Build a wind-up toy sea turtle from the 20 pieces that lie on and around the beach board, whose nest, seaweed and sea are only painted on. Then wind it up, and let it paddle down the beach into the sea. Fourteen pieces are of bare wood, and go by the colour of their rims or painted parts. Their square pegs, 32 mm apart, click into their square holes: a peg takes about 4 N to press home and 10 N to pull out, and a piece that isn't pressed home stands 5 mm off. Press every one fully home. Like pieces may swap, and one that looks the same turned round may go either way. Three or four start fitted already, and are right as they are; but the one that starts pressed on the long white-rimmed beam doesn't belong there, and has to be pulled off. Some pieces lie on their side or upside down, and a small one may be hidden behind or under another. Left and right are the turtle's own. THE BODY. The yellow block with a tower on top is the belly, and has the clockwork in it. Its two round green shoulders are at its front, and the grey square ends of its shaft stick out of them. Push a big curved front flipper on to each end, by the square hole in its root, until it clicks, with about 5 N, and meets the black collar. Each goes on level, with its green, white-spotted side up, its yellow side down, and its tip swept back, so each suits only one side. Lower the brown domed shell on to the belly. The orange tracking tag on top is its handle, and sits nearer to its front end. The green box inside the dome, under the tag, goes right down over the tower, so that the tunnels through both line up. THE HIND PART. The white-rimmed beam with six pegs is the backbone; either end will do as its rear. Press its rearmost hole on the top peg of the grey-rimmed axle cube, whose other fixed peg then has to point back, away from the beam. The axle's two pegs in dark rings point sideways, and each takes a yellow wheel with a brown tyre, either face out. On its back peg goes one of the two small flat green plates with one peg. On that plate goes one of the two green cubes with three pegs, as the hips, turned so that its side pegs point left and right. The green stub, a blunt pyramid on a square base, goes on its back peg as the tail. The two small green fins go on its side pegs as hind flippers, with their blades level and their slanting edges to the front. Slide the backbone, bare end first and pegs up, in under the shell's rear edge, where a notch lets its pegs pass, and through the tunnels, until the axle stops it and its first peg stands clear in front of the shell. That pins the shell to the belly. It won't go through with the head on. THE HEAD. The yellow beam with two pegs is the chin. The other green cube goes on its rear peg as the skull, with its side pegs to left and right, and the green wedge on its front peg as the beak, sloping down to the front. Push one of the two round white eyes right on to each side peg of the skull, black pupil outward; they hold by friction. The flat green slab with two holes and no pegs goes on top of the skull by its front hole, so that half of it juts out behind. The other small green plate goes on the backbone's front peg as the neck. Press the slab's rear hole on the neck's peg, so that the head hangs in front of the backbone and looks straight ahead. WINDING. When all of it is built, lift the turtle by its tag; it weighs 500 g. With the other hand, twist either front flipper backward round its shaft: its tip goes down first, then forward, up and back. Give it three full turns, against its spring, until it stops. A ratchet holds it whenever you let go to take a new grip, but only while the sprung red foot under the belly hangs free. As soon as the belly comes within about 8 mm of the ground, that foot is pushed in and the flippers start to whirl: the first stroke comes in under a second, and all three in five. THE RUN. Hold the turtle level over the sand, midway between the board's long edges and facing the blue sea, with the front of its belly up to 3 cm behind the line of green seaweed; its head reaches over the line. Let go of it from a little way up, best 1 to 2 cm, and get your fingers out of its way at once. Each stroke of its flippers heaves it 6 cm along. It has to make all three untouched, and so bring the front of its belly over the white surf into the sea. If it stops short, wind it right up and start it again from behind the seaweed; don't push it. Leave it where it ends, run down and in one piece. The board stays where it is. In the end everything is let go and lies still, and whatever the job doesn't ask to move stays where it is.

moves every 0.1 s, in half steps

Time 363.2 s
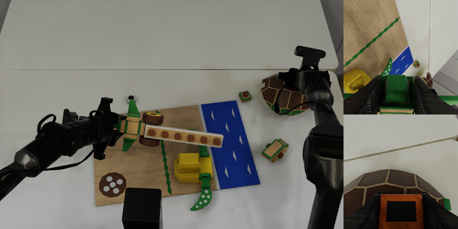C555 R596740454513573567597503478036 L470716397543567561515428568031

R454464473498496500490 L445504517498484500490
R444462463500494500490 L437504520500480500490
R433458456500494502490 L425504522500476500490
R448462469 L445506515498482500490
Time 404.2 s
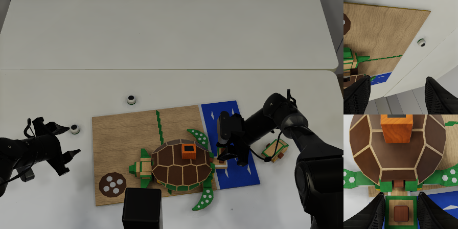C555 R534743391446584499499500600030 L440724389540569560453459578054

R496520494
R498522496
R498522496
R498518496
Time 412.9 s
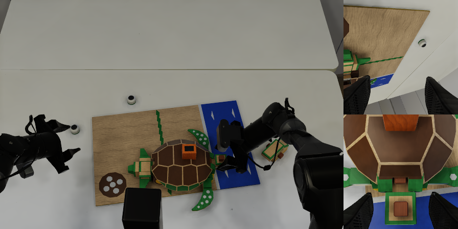C555 R534749390445584501499499600054 L440725391540571558458457580054

R520448497498500498500 L514504531504534530500
R524450499492508494500 L514506537506538532500
R526460497486516493500 L512506539506540534500
R526482499477528491500 L512508539506540534500
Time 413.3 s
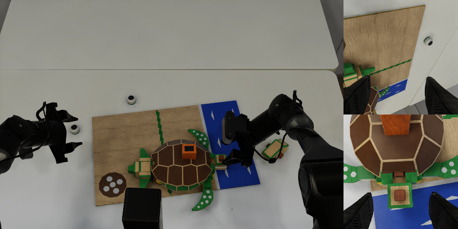C555 R538742390447585500505502600054 L442726398539577551483451586054

R526498499473534489500 L514510539506538534500
R524506501471538488500 L516512541508538534500
R524510501471540488500 L516512541508538534500
R524510501471540488500 L516512543508540532500
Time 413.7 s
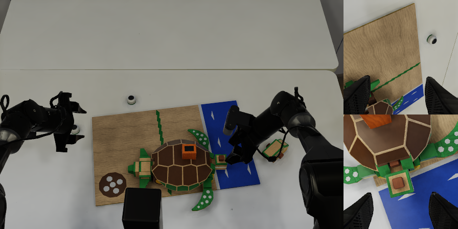C555 R541742391452588500527515595054 L444728405535582546510448585054

R524510501473542487500 L516512543508540532500
R526508503473542487500 L519514545508540534500
R526508503475542485500 L521516545510540533500
R526508505475542485500 L523516545510540533500
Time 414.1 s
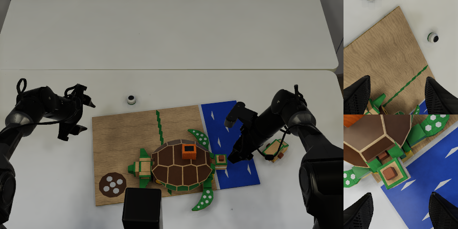C555 R544743391458591499550524583054 L447731413529586542537449578054

R526508503477542485500 L523518545510538532500
R526508503477542487500 L523518545510538532500
R526506505479544487500 L525518547510538532500
R526506505479544485500 L527518547510540533500
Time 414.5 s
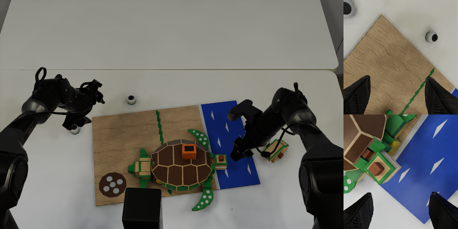C555 R548743392464593498570529566054 L450735421523589540560454566054

R528506504481544485500 L527518547510540533500
R528506504481544485500 L529520546512540533500
R528506504481544485500 L531520546512538533500
R528504506483546487500 L533520544512538533500
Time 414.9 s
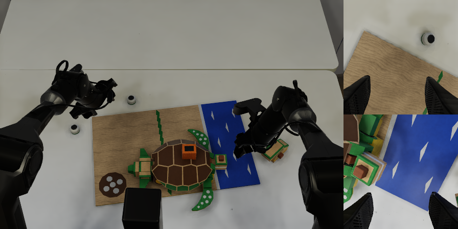C555 R551743393470595498586528543054 L455739429516590540580464549054

R528504506483546487500 L535518546512538531500
R530504506485546485500 L537520544512538531500
R530504506485546485500 L537520544512538533500
R530504506487546485500 L540520542512538533500
